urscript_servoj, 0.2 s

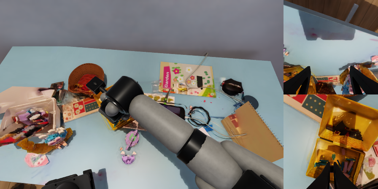R joints -38 -12 -46 -64 22 69 -5, 511 136 80, 26 26 -93, 78 -63 4, 5. L joints -80 71 -114 -124 -63 2 -43, 287 215 100, 34 8 -94, -25 97 0, 57. Camera 277 49 597, 49 -2 -87, -2 -100 1
servoj([-0.6659, -0.2122, -0.8106, -1.1146, 0.3867, 1.1999, -0.0878]) # right
rq_move(240) # right
servoj([-1.3883, 1.2438, -1.9947, -2.1655, -1.0935, 0.0274, -0.7467]) # left
rq_move(92) # left

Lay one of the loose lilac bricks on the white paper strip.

servoj([-0.7371, -0.0350, -0.9334, -1.2036, 0.5006, 1.0976, -0.0861]) # right
rq_move(251) # right
rq_move(89) # left
